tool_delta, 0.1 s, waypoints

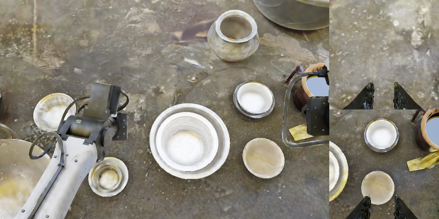R 297 518 232, -2 87 49, 100 1 4, 26. L -145 708 279, -5 90 43, 100 4 4, 22. Camera 825, 0 91 42, 100 0 0

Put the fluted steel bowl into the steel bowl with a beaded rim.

R500500500501500501501 L502464507516496514500
